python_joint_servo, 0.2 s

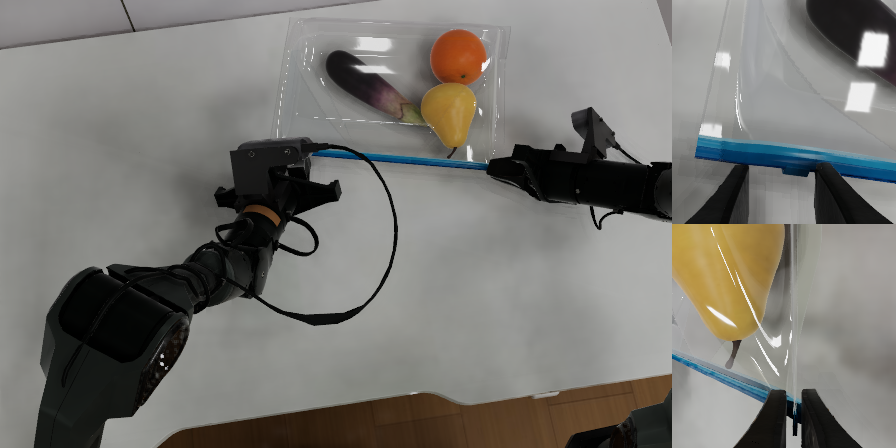R joints -22 123 -49 92 52 -79, 387 -254 43, 48 67 -57, -14 -58 -80, 6. L joints -35 132 -62 -17 -34 -13, 441 12 38, 75 -37 -54, -22 -92 32, 27. Camera 18 22 1015, 32 -5 -95, -16 -99 0
right.servo_j([-0.376, 2.142, -0.857, 1.608, 0.901, -1.376])
right.gripper.move(0.006)
left.servo_j([-0.618, 2.310, -1.089, -0.304, -0.587, -0.227])
left.gripper.move(0.027)

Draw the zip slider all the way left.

right.servo_j([-0.376, 2.142, -0.858, 1.608, 0.900, -1.376])
right.gripper.move(0.000)
left.servo_j([-0.571, 2.304, -1.063, -0.256, -0.599, -0.271])
